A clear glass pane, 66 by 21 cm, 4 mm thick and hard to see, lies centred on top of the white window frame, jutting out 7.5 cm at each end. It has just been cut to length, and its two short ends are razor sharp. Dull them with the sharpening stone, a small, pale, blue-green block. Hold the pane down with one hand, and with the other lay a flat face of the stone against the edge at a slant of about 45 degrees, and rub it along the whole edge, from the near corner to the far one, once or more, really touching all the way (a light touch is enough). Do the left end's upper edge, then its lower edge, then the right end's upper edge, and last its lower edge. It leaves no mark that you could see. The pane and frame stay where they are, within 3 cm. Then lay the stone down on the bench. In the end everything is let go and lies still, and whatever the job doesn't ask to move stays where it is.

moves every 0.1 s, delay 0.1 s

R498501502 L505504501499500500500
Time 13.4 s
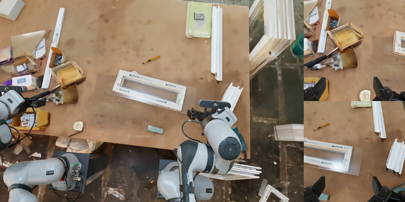C576 R564713297503587550600501492089e540669146 L360720310505589544600497494089e371666161

R496503504499500500500 L511507503497500499500
R491507510497501500500 L525517507494501499500
R487509515496502501500 L533522510492501498500
R482511521495502501500 L546530514490501498493
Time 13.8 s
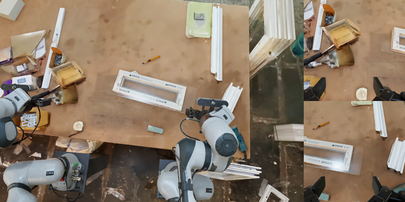C576 R562716299503588547600501491089e540666149 L367725311506592539600496494089e370662166

R479513523494502501500 L552534516488502497493
R475517527492502501492 L558537517487502497491
R472519531491503502492 L557537518487502497500
R470520533491503502491 L557537517487502497492
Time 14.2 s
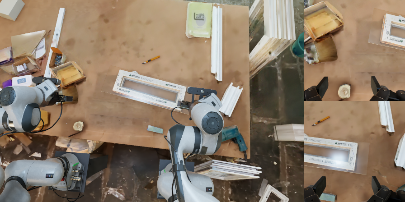C576 R553722308503592538599502487084e542654164 L389740316511597521599491492079e368648187

R470520534491503501500 L558537517487501497500
R470520533491503501494 L557537518487501497493
R470520533491503501500 L558537517487502497500
R470520532491503502493 L557536515487501497493
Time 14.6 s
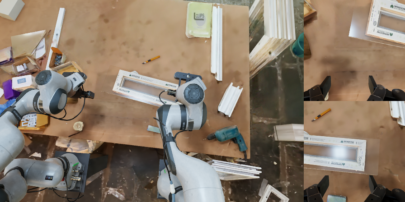C576 R540732322503597525598501483076e541643188 L413756322515599501599485492071e372640217

R470519532491503502500 L558535513488500498500
R471519532491503502495 L558529503491494500500
R471519532490503501500 L558525495494489502500
R474517527491503501495 L556519481500483505500
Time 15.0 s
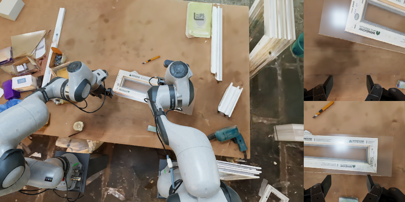C576 R528741335501599512598502478070e540640212 L437771325517598487598483500066e379643242

R478514524493502501500 L556516473503478507500
R484510518495502500500 L553512467505477508500
R492505509 L531507479503486505500
R492504508498500500500 L527507483503486506500
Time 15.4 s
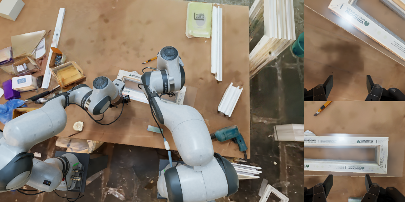C576 R520747344500600502597500475065e540642229 L460777313511599494596491528066e385645245

R496502504 L519505489502487504500
R495503506498500500500 L537507477504485506500
R497502503 L526505483503487504500
R496501503 L532507480504485506500
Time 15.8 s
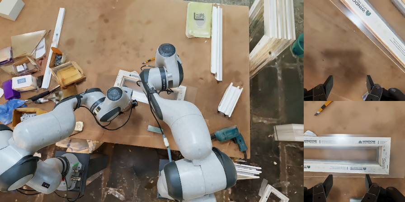C576 R518748346500600501597500475065e539643233 L470779306505600499588496547066e390646245

R498501502 L524505485502487504500
R499501501 L535507477503485507500
L523505486502487505500
L537507477504484507500
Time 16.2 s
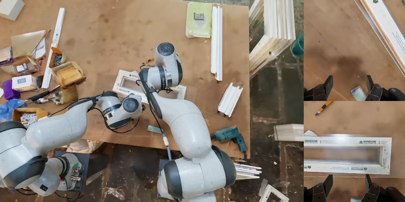C576 R517748346500600500597500475065e539643234 L482781297498600503576500565066e397649247

L546509470505475508500
L558512462506473511500
L556514467505475510500
L548514480505476509500
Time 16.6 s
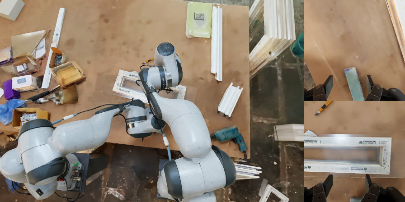C576 R517748346500600500597500475065e539644234 L502785282484598507549502587066e412658249

L537513489504481507500
L531511490503486506500
L518507496502490504500
L511505501501494503500e516515489
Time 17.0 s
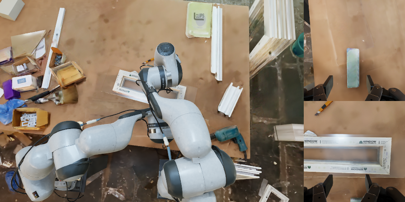C576 R517748346500600500597500475065e539644234 L516791277473596507525500597066e428672249

L505502501e509506489
L503500498
hold
L499500502
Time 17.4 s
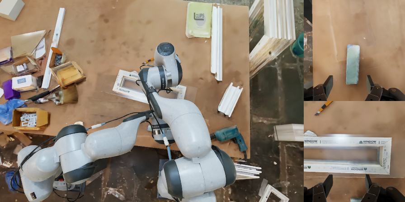C576 R517748346500600500597500475065e539644234 L518792277471595506521500598066e432676246

hold
L500500498
hold
hold
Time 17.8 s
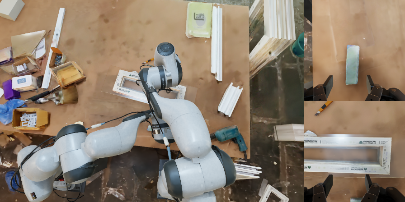C576 R517748346500600500597500475065e539644234 L518792277471595506521500598066e432676246

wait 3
L499505501
L498511501
L496523502500501499500
L494531503e507507494
L493531503e508507491
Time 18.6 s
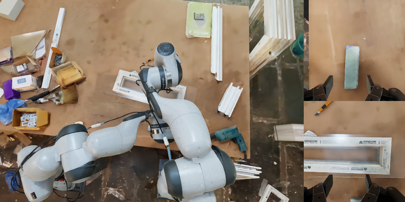C576 R517748346500600500597500475065e539644234 L516798277471595506522500598066e432677247

L495525501500501499500
L497519500
L495517503
L497512503500501500486e506505493
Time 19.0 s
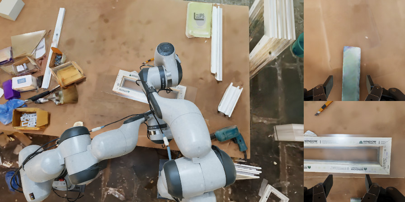C576 R517748346500600500597500475065e539644234 L513808278472596507523500597066e435679244

L499508501500501500486e506504489
L502503498500500500460
L501503499500500500460
L501502502500500500460
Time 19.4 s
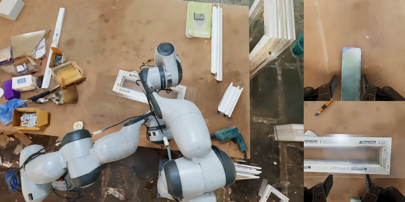C576 R517748346500600500597500475065e539644234 L513811278471596507524500597048e436680242

L501502501499500500460
L502501500500500500465e504502490
L502502500500500500465e505502488
L502502499500501500465
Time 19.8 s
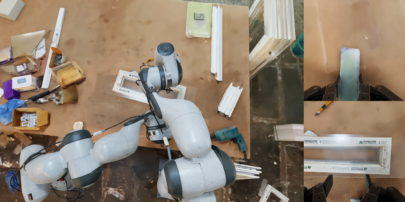C576 R517748346500600500597500475065e539644234 L512811279471595507523500597035e436680242

L502502499
L501502500
L501502500
L501502500
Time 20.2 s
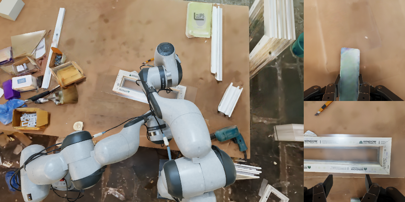C576 R517748346500600500597500475065e539644234 L513811279471595506524501597035e437680240

L501502500
L501502500
L501502500
L501502500
L501502500
L501498500
L501495500
L500486500
L499477500
L491470504500500499490e489478487
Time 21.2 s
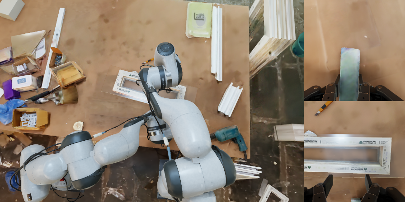C576 R517748346500600500597500475065e539644234 L513808278472596507524500597035e436679240

L485471508500500497490e484473488
L475475514499500494490
L469478518498500493490
R500501500 L458484526497500490490
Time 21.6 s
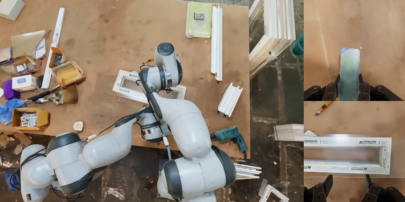C576 R517748346500600500597500475065e539644234 L507798283477597506524500597035e428669238

R500503500 L453488528497500488490
R498512500 L448491530497499487490
R496520500 L448491530497499488490
R493534501500501500500 L450492531497500487490
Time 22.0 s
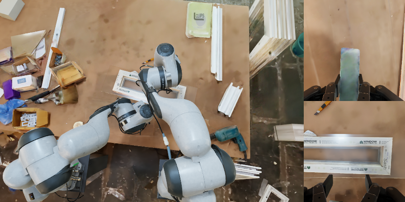C576 R517751346500600500597500475065e539644235 L488793296493600502524500597035e413656242

R491541501 L450493530497500487490
R490550501 L449492529497500487490
R489553502 L450491530497500487490
R489553502 L451491530497499487490
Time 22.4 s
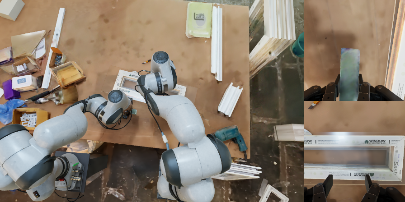C576 R513770346500600500597500474065e538648244 L467790309511599498524499597035e399649246

R489552502 L451492530497499487490
R492547502 L452492529497500486490
R494543502 L453491529496500486490
R496533502 L452491530497500486490
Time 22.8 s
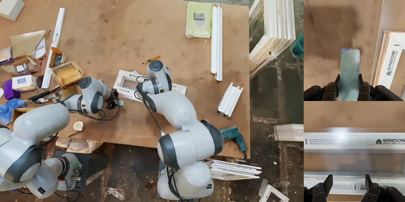C576 R508792347500600500597500474065e536654255 L446788323529596494523499597035e388647249

R497526502 L452490532497500486490
R499515501 L455491531497500486490
R500510501 L456493531497500487490
R500504501 L466497527498500489490
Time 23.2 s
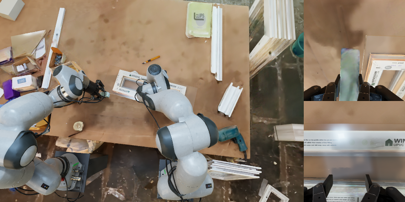C576 R507802347500600500597500474065e535659261 L425785336546588490523499597035e382647254

R500503500 L473499522498500491490
R501503500 L486504515499499493490
R501503500 L492506511500499495490
R500502500 L501509504501499497490
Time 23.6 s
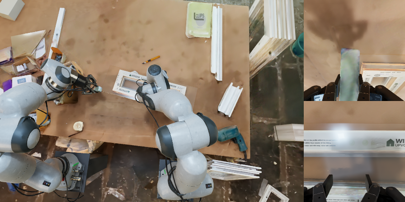C576 R507803347500600500597500474065e535660262 L415786343555583487523500597035e380651263

R500501500 L506510501
R500502500 L507508501
R501503501 L505507501
R500503500 L502502502
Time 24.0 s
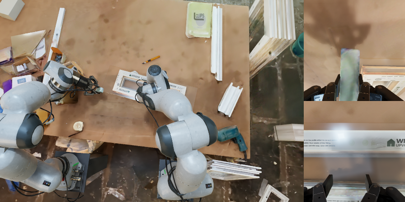C576 R507804347500600500597500474065e535660262 L416791343556582487523500597035e381653266

R500502500 L501499502
R500502500 L500498503
R500503500 L500498503
R500503500 L500498502
R500503500 L500498502
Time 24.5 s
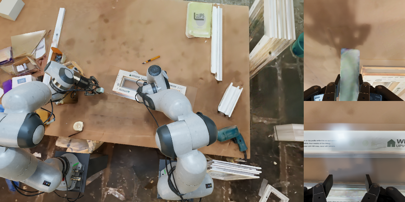C576 R507804347500600500597500474065e535660263 L417792343556582488523499597035e382654266

R500503500 L500498501
R500503500
R500503500
R500503500
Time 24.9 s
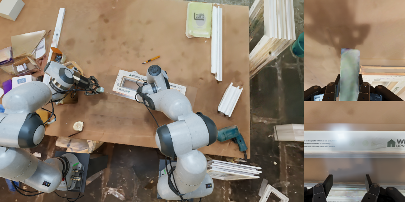C576 R507804347500600500597500474065e535660263 L417791344556582488522499597035e382654266

R500503500
R500503499
R500503499
R500503499
R500503499 L501500500
R500503499 L502501500
R500503499 L504502500500501500490
R500503499 L505503500
R500503499 L505504501500501500490
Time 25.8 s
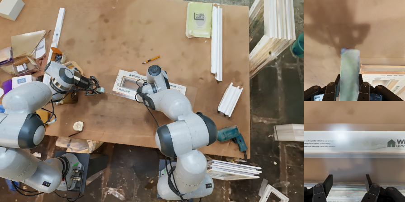C576 R507804347500600500597500474065e535660263 L418791343556582488523498597035e382654266

R500503499 L505504502
R500503499 L505503503500501500490
R500503499 L505503503
R500503499 L504502506
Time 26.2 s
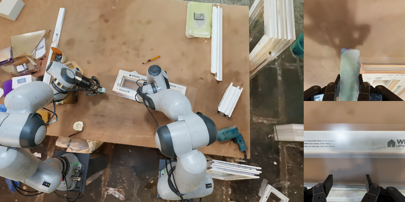C576 R507804347500600500597500474065e535660263 L420792343556582487524498597035e383654267

R500503499 L504502508499501499490
R500503499 L504502511
R500503499 L504502513
R500503499 L504502513500500499490
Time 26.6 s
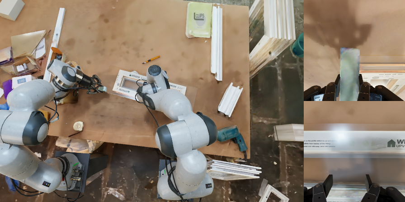C576 R507804347500600500597500474065e535660263 L421792346557581486525499597035e384656269

R500503499 L504501512
R500503499 L504502513499500498490
R500503499 L504502513
R500503499 L504502513499500498490
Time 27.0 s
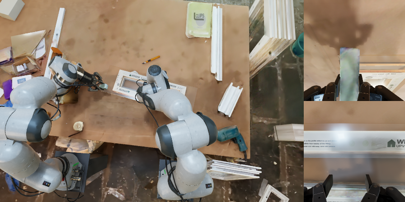C576 R507804347500600500597500474065e535660263 L422792351559580486525498597035e385658272

R500503499 L504501513
R500503499 L504501512
R500503499 L504501513500500498490
R500503499 L504501512
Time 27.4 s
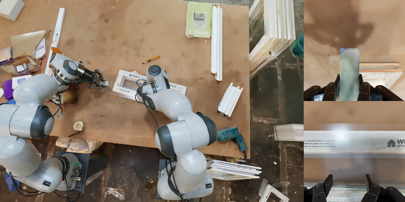C576 R507804347500600500597500474065e535660263 L424792356560579486525498597035e385661275

R500503499 L504502513499500498490
R500503499 L504502512
R500503499 L504502513499500499490
R500503499 L504502513499500498490
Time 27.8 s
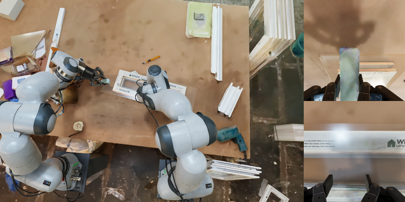C576 R507804347500600500597500474065e535660263 L425793360562577485525498597035e385664278

R500503499 L504501512
R500503499 L504501513
R500503499 L504501512500500499490
R500503499 L504502512
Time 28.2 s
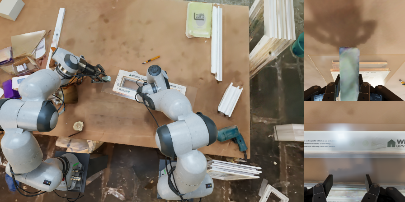C576 R507804347500600500597500474065e535660263 L427793365563576485525498597035e385667281

R500503499 L503502512499500498490
R500503499 L504502513
R500503499 L504501513499500498490
R500503499 L504502513
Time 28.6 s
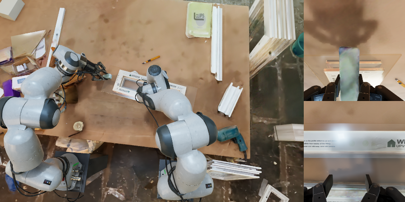C576 R507804347500600500597500474065e535660263 L428793370564575484525498597035e385671284

R500503499 L504501513499500498490
R500503499 L504502513
R500503499 L504501512499499498490
R500503499 L504501512
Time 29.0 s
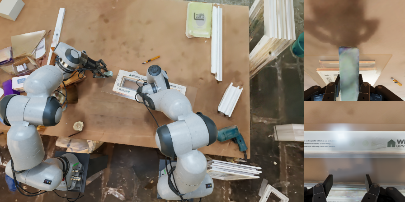C576 R507804347500600500597500474065e535660263 L429793374566574484525498597035e385674287

R500503499 L504501512500500498490
R500503499 L504502513
R500503499 L504502513499500498490
R500503499 L504502513
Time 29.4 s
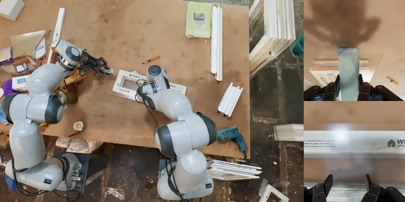C576 R507804347500600500597500474065e535660263 L431793379567572484525498597035e385678289

R500503499 L504501513499500498490
R500503499 L504502513
R500503499 L504501512499500498490
R500503499 L504502512
